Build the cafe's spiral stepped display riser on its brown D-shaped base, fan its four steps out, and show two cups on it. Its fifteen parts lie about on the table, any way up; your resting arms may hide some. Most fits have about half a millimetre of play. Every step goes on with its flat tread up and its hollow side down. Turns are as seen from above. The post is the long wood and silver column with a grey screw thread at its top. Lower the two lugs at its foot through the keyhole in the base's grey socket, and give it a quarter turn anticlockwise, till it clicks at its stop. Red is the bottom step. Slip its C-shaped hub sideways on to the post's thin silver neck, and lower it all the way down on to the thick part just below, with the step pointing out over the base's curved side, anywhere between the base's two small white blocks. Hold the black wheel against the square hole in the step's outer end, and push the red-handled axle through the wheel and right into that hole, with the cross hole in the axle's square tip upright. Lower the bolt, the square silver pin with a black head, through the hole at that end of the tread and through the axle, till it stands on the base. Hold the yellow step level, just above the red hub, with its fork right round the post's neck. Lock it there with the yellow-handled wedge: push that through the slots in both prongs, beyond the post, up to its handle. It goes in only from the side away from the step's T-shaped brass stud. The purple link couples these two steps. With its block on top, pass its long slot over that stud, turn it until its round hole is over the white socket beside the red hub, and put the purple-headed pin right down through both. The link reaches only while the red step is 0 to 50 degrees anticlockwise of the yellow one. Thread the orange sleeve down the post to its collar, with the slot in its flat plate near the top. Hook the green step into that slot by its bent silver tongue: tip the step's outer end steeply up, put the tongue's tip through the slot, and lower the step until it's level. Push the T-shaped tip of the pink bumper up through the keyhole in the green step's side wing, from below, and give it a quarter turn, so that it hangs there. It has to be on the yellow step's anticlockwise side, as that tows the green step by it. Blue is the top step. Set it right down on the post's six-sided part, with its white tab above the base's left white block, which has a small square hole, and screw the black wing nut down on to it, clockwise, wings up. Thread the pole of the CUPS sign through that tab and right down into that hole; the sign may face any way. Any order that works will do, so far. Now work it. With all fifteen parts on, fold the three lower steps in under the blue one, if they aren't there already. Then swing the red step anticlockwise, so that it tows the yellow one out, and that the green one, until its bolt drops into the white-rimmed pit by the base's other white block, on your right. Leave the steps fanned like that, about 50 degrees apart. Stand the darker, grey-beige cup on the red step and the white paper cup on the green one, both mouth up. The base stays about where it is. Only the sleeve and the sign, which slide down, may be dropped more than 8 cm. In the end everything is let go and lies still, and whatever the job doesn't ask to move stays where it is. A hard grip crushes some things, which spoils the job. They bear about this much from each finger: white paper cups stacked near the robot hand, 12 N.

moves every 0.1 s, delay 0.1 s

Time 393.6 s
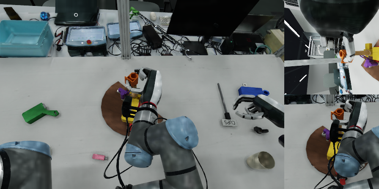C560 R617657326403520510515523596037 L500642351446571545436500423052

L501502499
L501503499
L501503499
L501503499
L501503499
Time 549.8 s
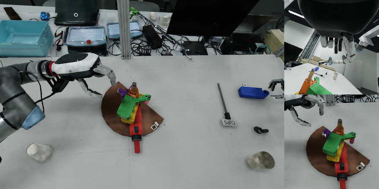C560 R711697377436577508512500599050 L474624326557524421427559466058

R496505501
R497504501
R496505501
R495504501
R496504501
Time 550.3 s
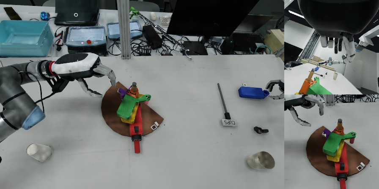C560 R709699377436577508513500599050 L474624326557524421427559466058

R497503501
R497503501
R496502501
R497502501
R497502501
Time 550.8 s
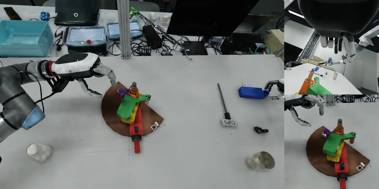C560 R708701377436577508513500599050 L474624326557524421427559466058

R498503501
R497503501
R497502501
R496501501
R496501501
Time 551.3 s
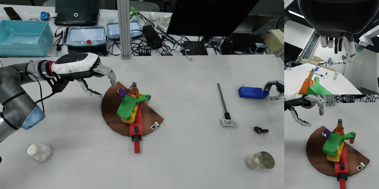C560 R708702377436577508513500599050 L474624326557524421427559466058

R497502501
R498503500
R498503500
R498502501
R499501500499500500460
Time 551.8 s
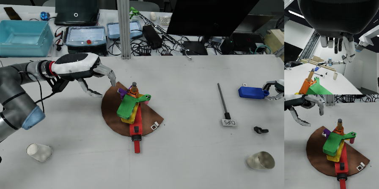C560 R707703377436577508512500599050 L474624326557524421427559466058

R499500500499500500460
R499499501499500500468
R499499502500500500468
R499499501500500500468
hold
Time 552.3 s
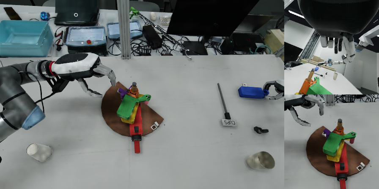C560 R706703377436577508513500599038 L474624326557524421427559466058

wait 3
R500488500
R500476500
R496463500500502501490
R493461499500504501490
R482458497499509502490
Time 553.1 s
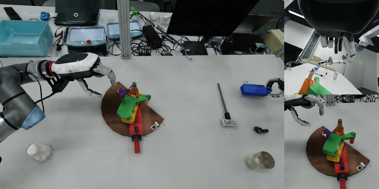C560 R705694377436577508514501599038 L474624326557524421427559466058

R475457496498512503490
R468457496498515505490
R467458496498515505490
R478474498499509503490
R490488499499504501490
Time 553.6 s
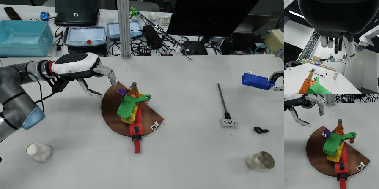C560 R694675376435573519532505595038 L474624326557524421427559466058

hold
hold
R499499501
R499499501
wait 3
R495499504
R482498513
R461498526
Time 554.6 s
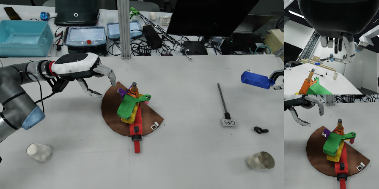C560 R692674377435573519534505594038 L474624326557524421427559466058

R437497537500501500490
R414496543499502500490
R393494545
R373493541499502500490
R356491532500502500490
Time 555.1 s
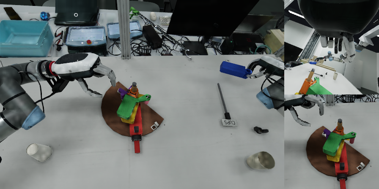C560 R658672394435573520536506593038 L474624326557524421427559466058

R401494517
R394491507501501500490
R380486497
R390487496
R390482486501501500490
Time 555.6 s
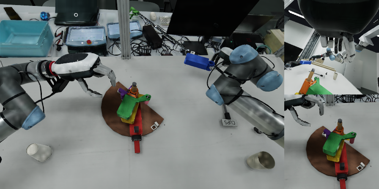C560 R603667400435573522538506592038 L474624326557524421427559466058

R382477472
R392478475
R398473467502499500490
R398468456
R407470460
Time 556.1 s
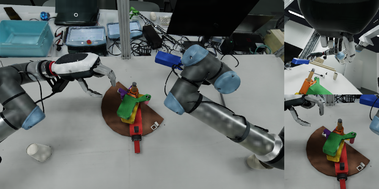C560 R558657389436573524539504592038 L474624326557524421427559466058

R418466457502499500490
R423462451
R401446434503498501490
R420449440502499501490
R439455449502498501490
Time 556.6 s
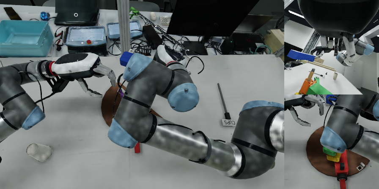C560 R517638366435572525537501593038 L474624326557524421427559466058

R457465462
R475478476
R489491489
R498499496
hold
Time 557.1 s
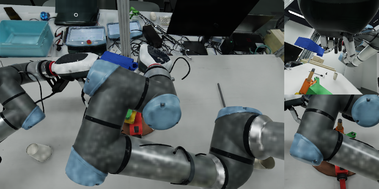C560 R502626353434571525536500593038 L474624326557524421427559466058

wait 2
R500507499
R500513500501500500490
R500518500
R501517500
R501515500
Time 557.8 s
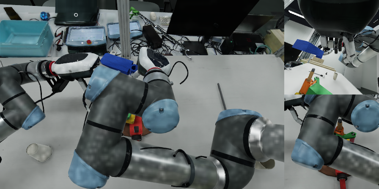C560 R502630353434571526536500593038 L474624326557524421427559466058

R501514500
R500513500
R500512500
R500510500
R501508500
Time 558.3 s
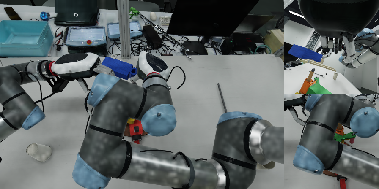C560 R501635353434571526536500593038 L474624326557524421427559466058

R501507500
R501508500
R501508500
R501508500
R501507500
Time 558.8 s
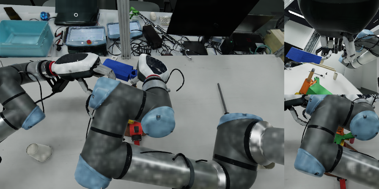C560 R502637353434571526536500593038 L474624326557524421427559466058

R501507500
R501506500
R501505500
R501505500
R501505500
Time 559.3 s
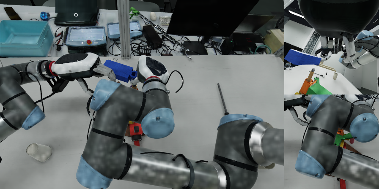C560 R502639353434571526536500593038 L474624326557524421427559466058

R500505500
R500504500
R501504500
R501504500
R501505500
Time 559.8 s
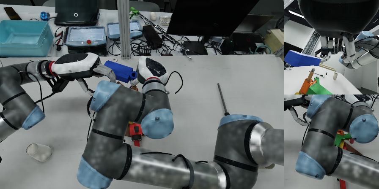C560 R502640353434571526536500593038 L474624326557524421427559466058

R500505500
R501505500
R501504500
R501504500
R500503500
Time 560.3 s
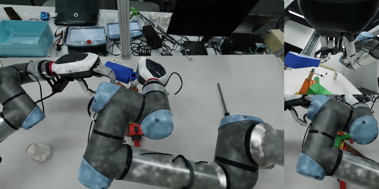C560 R502642353434571526536500593038 L474624326557524421427559466058

R501503500
R501502500
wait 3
R500501500
R500502500501501500490
R500503500
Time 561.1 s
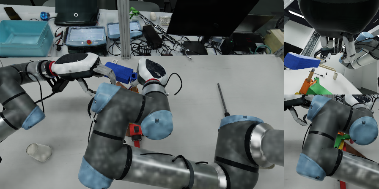C560 R502643353434571526536500593038 L474624326557524421427559466058

R500503500
R501503500500501501490
R500503500
R500503500501501501490
hold
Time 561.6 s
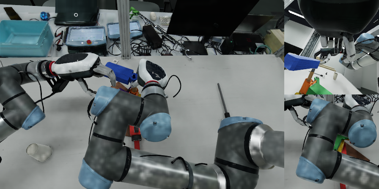C560 R502644353434570528538499593038 L474624326557524421427559466058

R500502500
R500502500
R500503500
R500503500
R500503500
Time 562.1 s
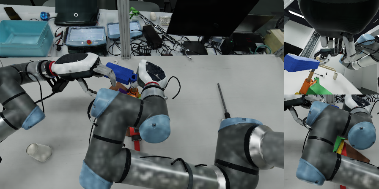C560 R502645353434570528538498592038 L474624326557524421427559466058

R500503500
R500502500
hold
R500502500
R500503500
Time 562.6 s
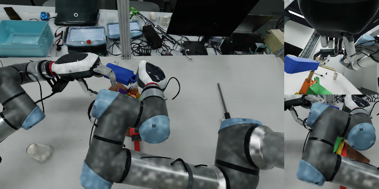C560 R502646353434570528538498592038 L474624326557524421427559466058

R500503500
R500503500
R500502500
R500503500
R500503500
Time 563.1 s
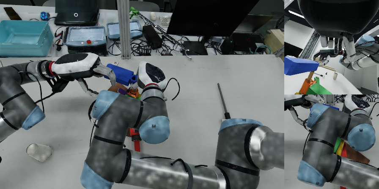C560 R502647353434570528538498592038 L474624326557524421427559466058

R500503500
R500503500
R499503500
R499503500
R500503500
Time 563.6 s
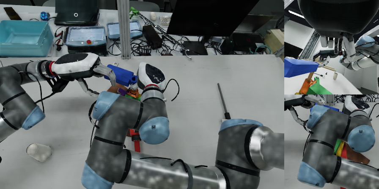C560 R502648353434570528538498592038 L474624326557524421427559466058

R500502500
R500503500
R499503500
R499503500
R500503500
